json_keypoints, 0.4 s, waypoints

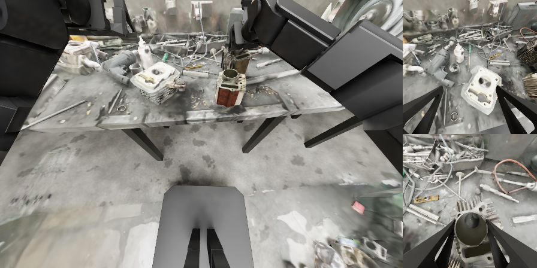R 762 -110 106, 62 17 -77, 25 -97 -2, 56. L 592 260 209, 76 -7 -65, -9 -100 1, 99. Base. Camera 215 24 333, 50 1 -87, 2 -100 1
{"right": {"points": [688.0, -130.9, 198.8, 752.5, -73.5, 107.2, 771.2, -147.4, 105.8]}, "left": {"points": [501.5, 268.4, 287.4, 586.8, 200.4, 209.7, 597.3, 318.9, 208.6]}, "base": [0.0, 0.0, 0.000]}

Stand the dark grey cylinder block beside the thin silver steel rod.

{"right": {"points": [688.2, -121.5, 185.2, 757.2, -83.4, 93.0, 766.6, -117.7, 92.8]}, "left": {"points": [502.0, 269.1, 286.8, 586.7, 200.0, 209.4, 597.8, 318.5, 207.3]}}
